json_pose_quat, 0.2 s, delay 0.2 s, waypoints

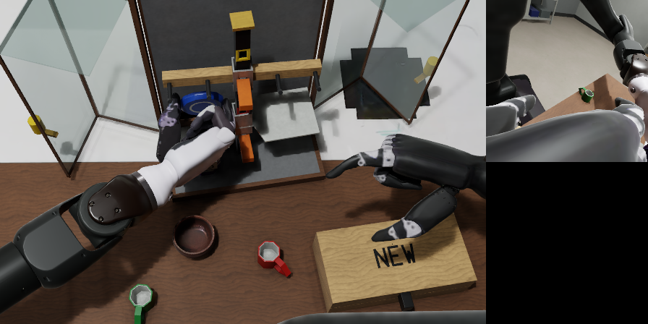R 372 -80 216, -58 77 -27, 69 64 35, 80, tips -26 74 166, -26 170 168, -36 102 114, -47 103 106, -63 105 95. L 561 120 153, 99 13 2, 13 -93 -33, 61, tips 14 94 156, 12 174 153, 27 113 100, 43 111 100, 65 111 101. Camera 97 54 858, 46 0 -89, 1 -100 0
{"right": {"position": [0.372, -0.080, 0.216], "rotation": [0.482, -0.219, -0.766, -0.366], "gripper": 0.080, "thumb": [-0.026, 0.074, 0.166], "index": [-0.026, 0.170, 0.168], "middle": [-0.036, 0.102, 0.114], "ring": [-0.047, 0.103, 0.106], "little": [-0.063, 0.105, 0.095]}, "left": {"position": [0.561, 0.120, 0.153], "rotation": [0.167, -0.695, 0.071, -0.695], "gripper": 0.061, "thumb": [0.014, 0.094, 0.156], "index": [0.012, 0.174, 0.153], "middle": [0.027, 0.113, 0.100], "ring": [0.043, 0.111, 0.100], "little": [0.065, 0.111, 0.101]}}

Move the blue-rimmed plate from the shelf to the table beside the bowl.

{"right": {"position": [0.350, -0.085, 0.262], "rotation": [0.493, -0.142, -0.749, -0.419], "gripper": 0.079, "thumb": [-0.026, 0.075, 0.166], "index": [-0.027, 0.169, 0.168]}, "left": {"position": [0.541, 0.120, 0.158], "rotation": [0.175, -0.695, 0.061, -0.695], "gripper": 0.045}}
